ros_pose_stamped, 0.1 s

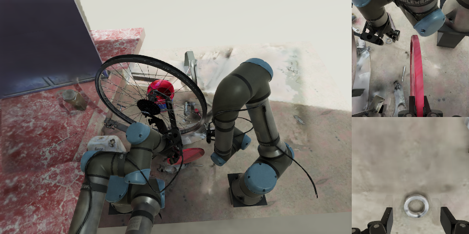R 295 -246 26, -2 -9 -100, 98 -17 0, 64. L 133 30 385, 8 -47 -88, -99 -17 0, 10. Camera -198 44 1245, 52 -1 -85, -6 -100 -2
right_pose: {position: {x: 0.2954, y: -0.2464, z: 0.0260}, orientation: {x: 0.766, y: 0.642, z: -0.035, w: 0.027}}
right_gripper: {position: 0.0635}
left_pose: {position: {x: 0.1328, y: 0.0298, z: 0.3853}, orientation: {x: 0.742, y: -0.625, z: 0.184, w: 0.158}}
left_gripper: {position: 0.0097}

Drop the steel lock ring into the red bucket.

right_pose: {position: {x: 0.2953, y: -0.2466, z: 0.0138}, orientation: {x: 0.766, y: 0.642, z: -0.034, w: 0.025}}
right_gripper: {position: 0.0637}
left_pose: {position: {x: 0.1327, y: 0.0298, z: 0.3852}, orientation: {x: 0.742, y: -0.625, z: 0.184, w: 0.159}}
left_gripper: {position: 0.0002}
